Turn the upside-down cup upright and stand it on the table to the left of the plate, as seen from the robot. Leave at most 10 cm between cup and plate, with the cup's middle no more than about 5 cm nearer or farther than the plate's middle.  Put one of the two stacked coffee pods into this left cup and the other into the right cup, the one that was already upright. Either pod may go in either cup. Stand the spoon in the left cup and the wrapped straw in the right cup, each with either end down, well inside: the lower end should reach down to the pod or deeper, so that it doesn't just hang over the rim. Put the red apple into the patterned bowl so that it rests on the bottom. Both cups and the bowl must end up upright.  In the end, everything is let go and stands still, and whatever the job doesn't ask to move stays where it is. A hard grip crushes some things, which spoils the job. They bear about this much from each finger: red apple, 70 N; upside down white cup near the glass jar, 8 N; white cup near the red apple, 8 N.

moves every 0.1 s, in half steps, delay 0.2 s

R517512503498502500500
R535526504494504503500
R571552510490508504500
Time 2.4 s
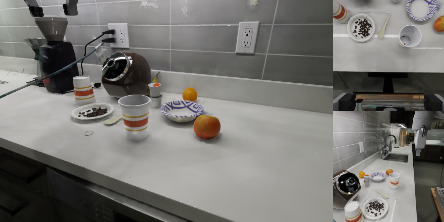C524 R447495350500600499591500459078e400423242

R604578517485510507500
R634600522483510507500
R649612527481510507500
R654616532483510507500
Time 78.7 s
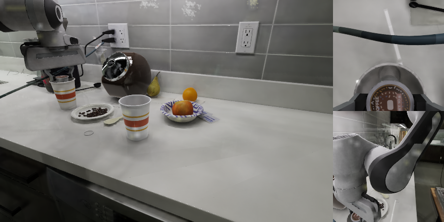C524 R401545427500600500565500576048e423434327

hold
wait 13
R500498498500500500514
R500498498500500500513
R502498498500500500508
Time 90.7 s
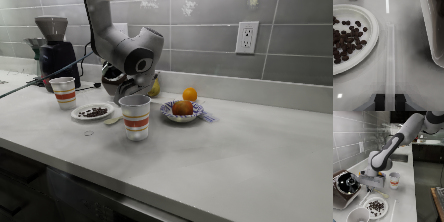C524 R465569420465592517545500589011e463449321

R503360433429478453500
R504358426427480444500
R505360422430490435500
R506366416435496430500
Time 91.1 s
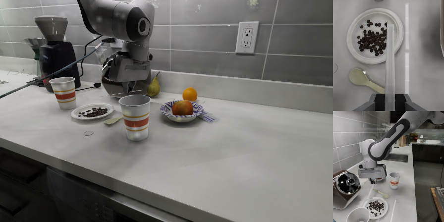C524 R466550410480597485537522590011e452438319

R509372411444506424500
R513378409452514421500
R517394408461518415500
R518408406467518412500
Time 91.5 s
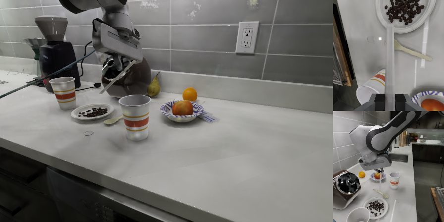C524 R467531399513589456545534582011e438430317

R518432414473512411500
R515450422477506413500
R508470442481500426500
R504480455484498440500
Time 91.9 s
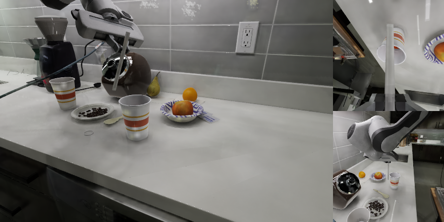C524 R471514384549560437568517571011e430426314

R501490471488498466500
R499494482491500483500
R499498492493500495500
R497498494
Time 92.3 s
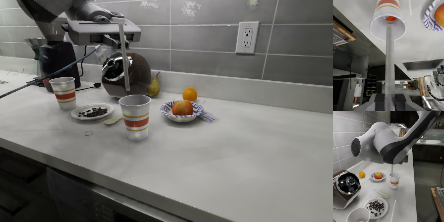C524 R472511378566539435571499571011e427426314

R495500497
R493500495494500503500
R493500497
R495502497
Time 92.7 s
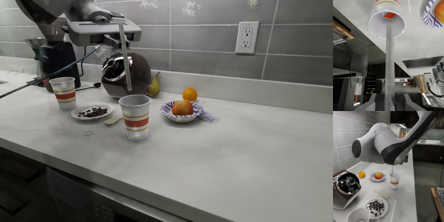C524 R473510378566537435571498571011e427426314

hold
hold
hold
hold
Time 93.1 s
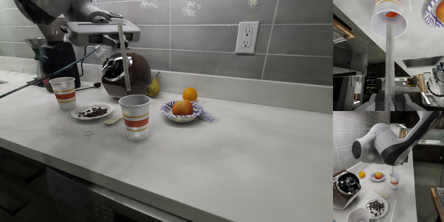C524 R472510377567536435570499571011e426426314

hold
hold
R498520502
R501540504
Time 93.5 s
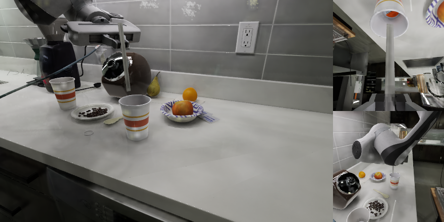C524 R473510377567536435570500571011e426426314

R501566504
R501588506
R501588508
R501578508
R502560510
